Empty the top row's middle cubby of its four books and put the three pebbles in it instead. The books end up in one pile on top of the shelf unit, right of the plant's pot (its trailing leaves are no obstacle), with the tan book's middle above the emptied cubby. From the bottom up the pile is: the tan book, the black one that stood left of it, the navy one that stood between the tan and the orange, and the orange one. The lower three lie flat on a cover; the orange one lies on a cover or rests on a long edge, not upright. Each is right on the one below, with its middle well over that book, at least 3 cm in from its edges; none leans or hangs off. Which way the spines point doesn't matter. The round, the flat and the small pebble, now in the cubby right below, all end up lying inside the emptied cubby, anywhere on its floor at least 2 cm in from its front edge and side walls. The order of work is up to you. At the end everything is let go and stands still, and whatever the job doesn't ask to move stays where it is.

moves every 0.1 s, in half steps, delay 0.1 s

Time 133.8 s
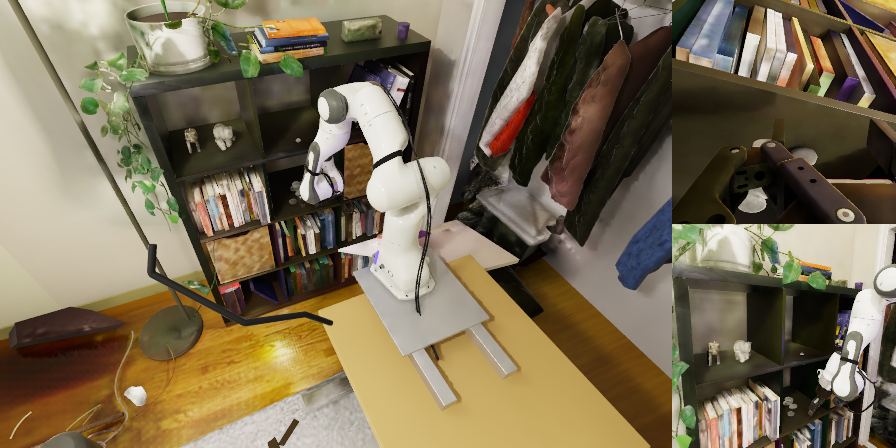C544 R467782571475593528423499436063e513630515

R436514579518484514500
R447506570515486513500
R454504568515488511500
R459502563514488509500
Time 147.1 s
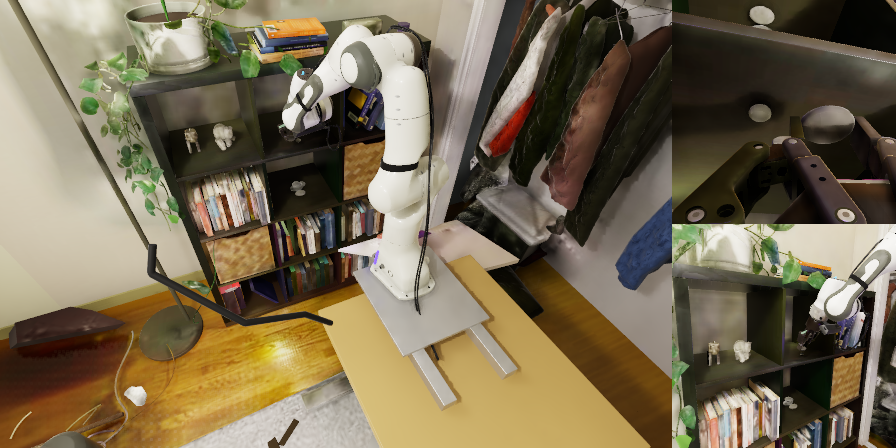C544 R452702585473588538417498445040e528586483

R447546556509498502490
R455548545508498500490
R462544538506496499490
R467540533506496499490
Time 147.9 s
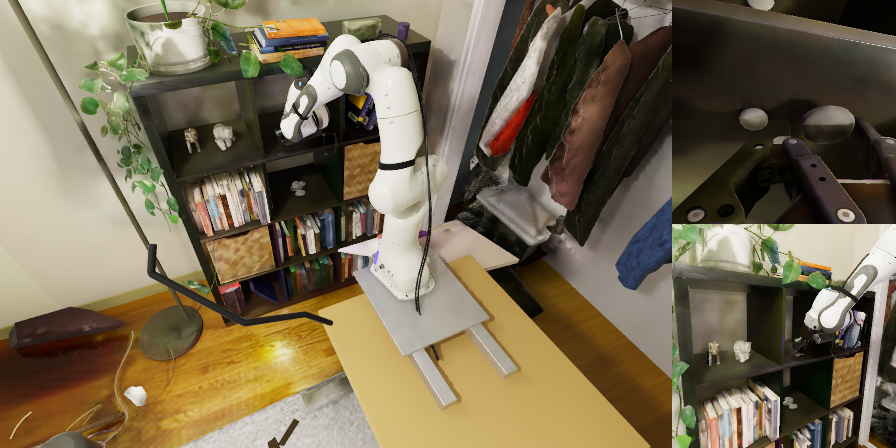C544 R448710590472587541416499445040e522591490

R472532521
R472530521
R472524521
R472520521
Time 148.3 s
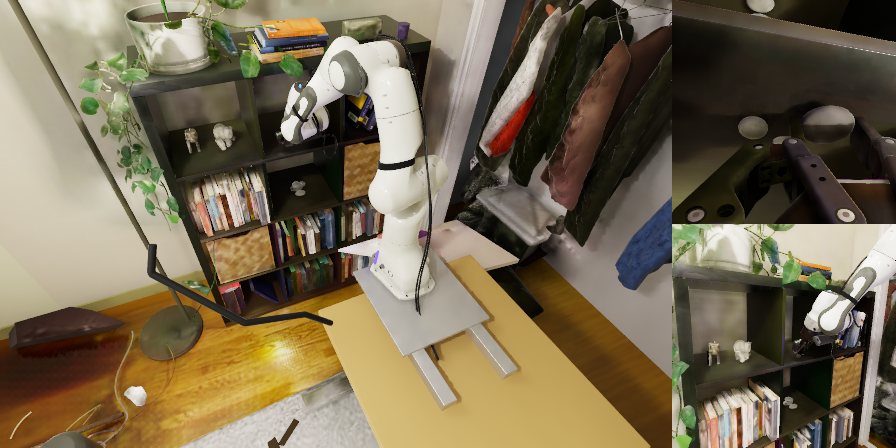C544 R448712590472587541416499445040e521592490

R472516521
R472514521
R472514521
R472514519
R474516519
R474516519
R474516519
R474516519
R474516519
R475514518
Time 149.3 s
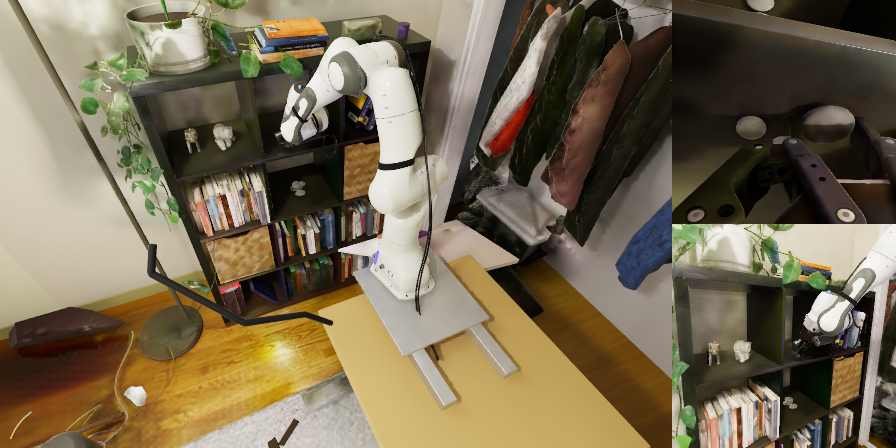C544 R448712590472587541417499445040e521593491

R481512515
R492512508
R499512502
R504512499
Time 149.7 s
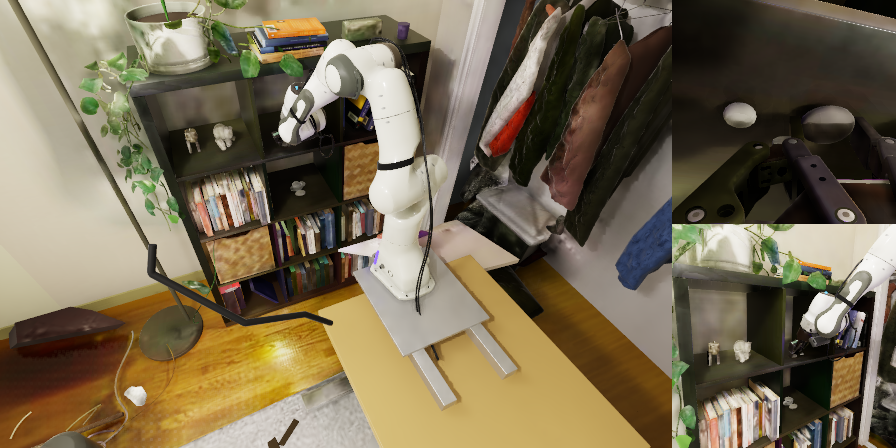C544 R444712593471586543417500444040e519595492

R504512499
R503512497
R503512497
R503512497
R504512499
R503512497
R503512497
R503512497
R503512497
R503512497498500499518
R503512497498500499518
R503512497498500499518
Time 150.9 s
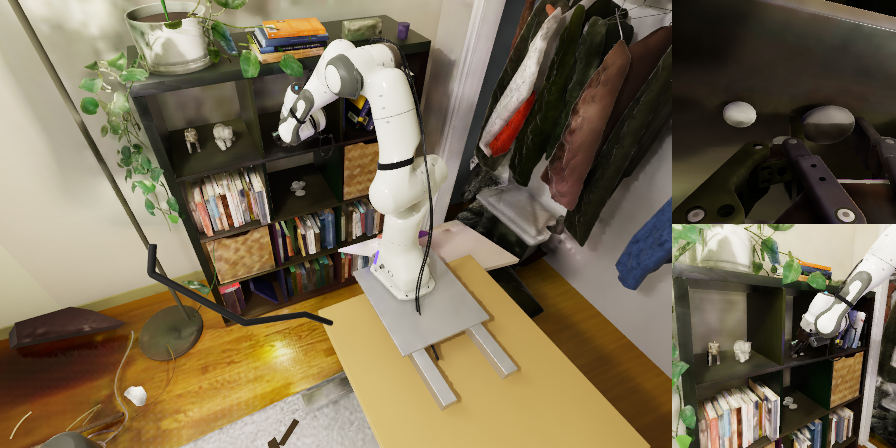C544 R444712593471586543417500444042e519595492

R504510499498500499513
hold
R502496501
R502496501
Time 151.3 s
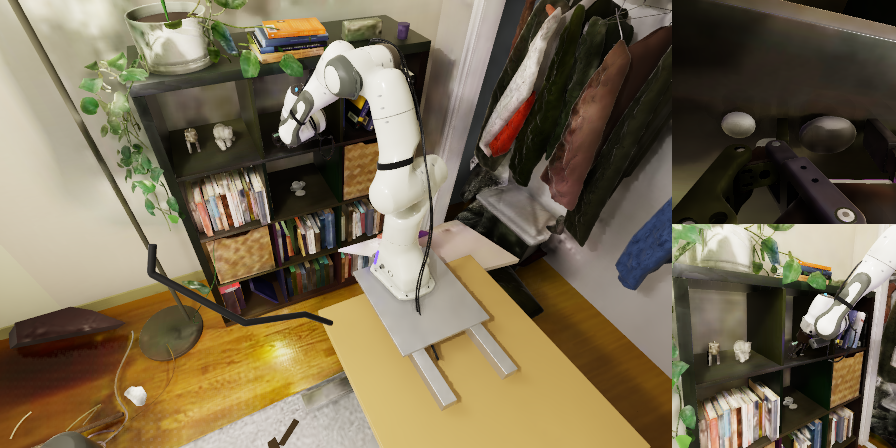C544 R445714592472586542417500444058e518596493

R502496501
R502496501
R502496501
R502496500
hold
R509472488
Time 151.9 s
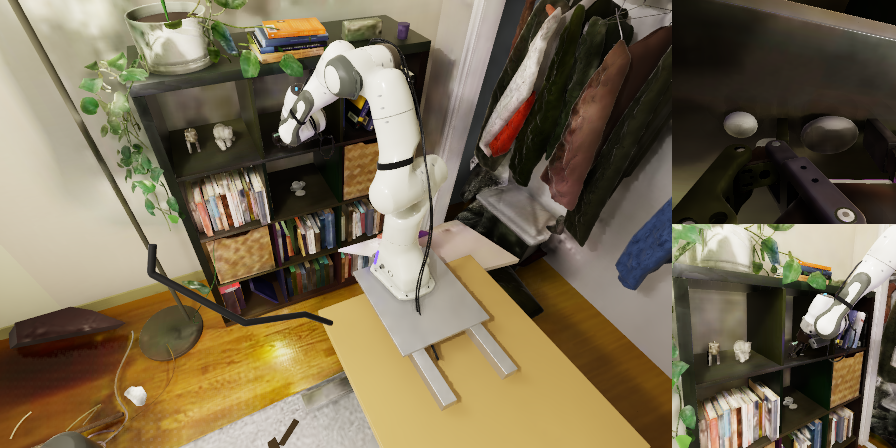C544 R445714593472586542417500444058e519595493

R516448474
R538438454493498497523
R558432433488496493523
R573434415486496491522
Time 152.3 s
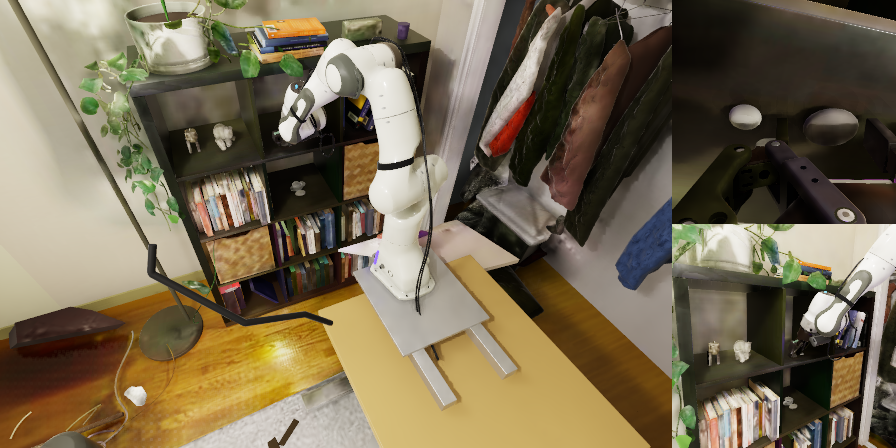C544 R446712592473587541417500444064e520594491

R583442407485492489510
R585450400483492490500
R586458395481492490500
R566468415486492493500
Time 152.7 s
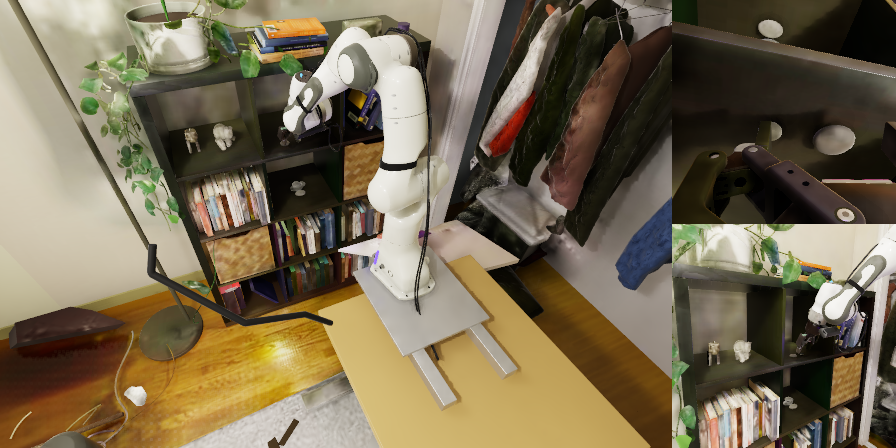C544 R458705582479592532417501444080e529586484

R565480419486492493500
R569492418486492493500
R576502414484492492500
R560498431488492494500
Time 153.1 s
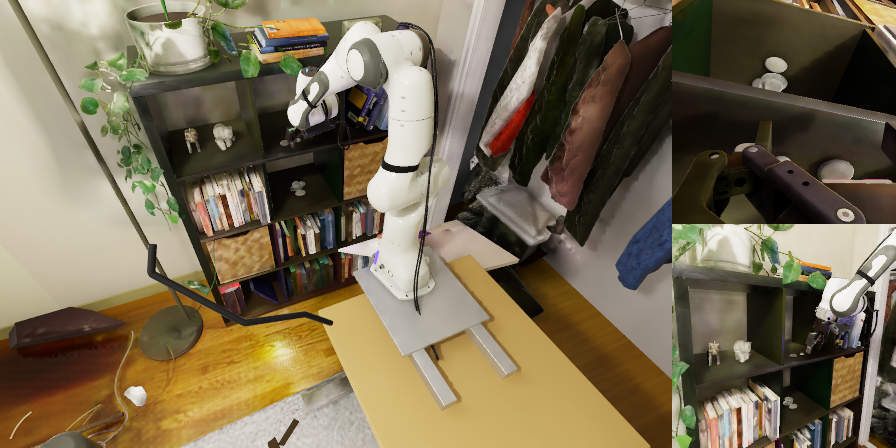C544 R467705574484595525418501442080e533582478

R556516440491492496500
R551534447491492498500
R556554450489492498500
R544542461494494499500
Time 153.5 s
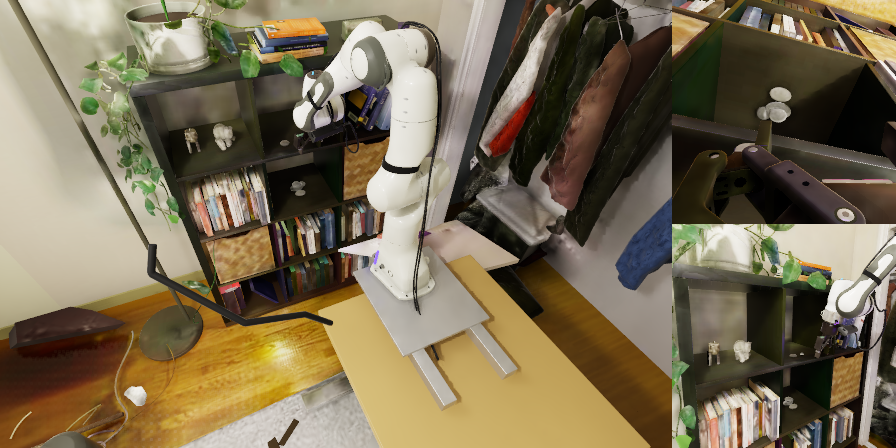C544 R476710568487597519419501441080e535581476

R535552473496494501500
R527564485
R528580489499494502500
R523570493
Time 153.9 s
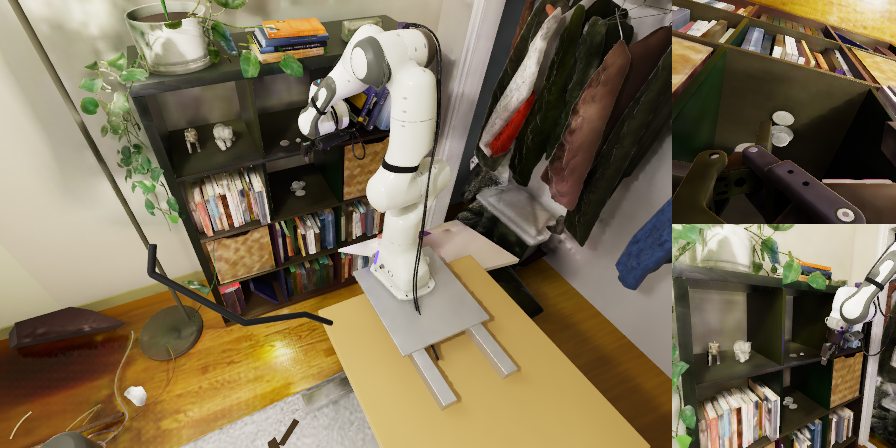C544 R481717565489598517420501440080e535581478

R522574497
R522576499
R525584500
R520566499
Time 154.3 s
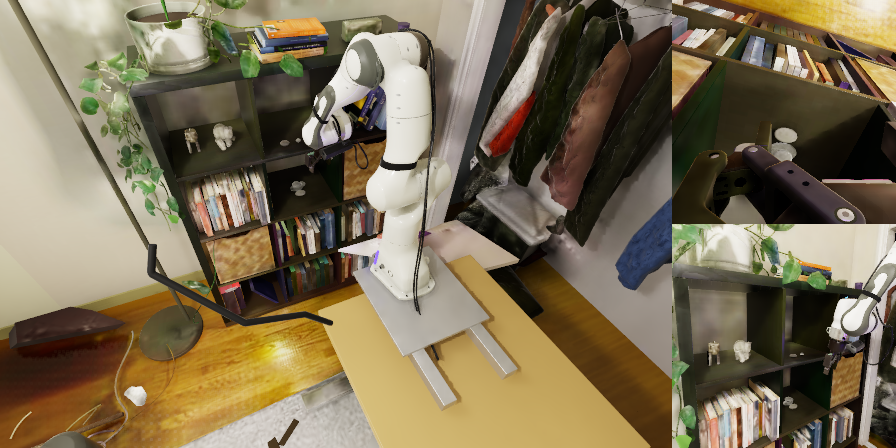C544 R484730565489598516420501440080e532586486

R516572500
R513574503503496505500
R510582508505496505500
R506566509505498505500
